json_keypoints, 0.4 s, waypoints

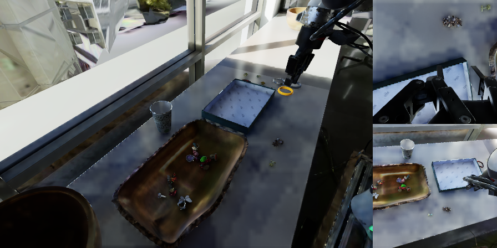R 377 -107 224, 4 19 -98, 10 98 20, 40. Camera 203 568 574, 54 -53 -66, -72 -69 -4
{"arm": {"points": [371.3, -130.5, 341.5, 373.6, -136.5, 217.9, 379.5, -77.8, 229.8]}}

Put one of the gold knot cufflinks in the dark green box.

{"arm": {"points": [322.3, 9.1, 250.4, 322.1, -14.2, 128.9, 327.8, 45.6, 132.3]}}
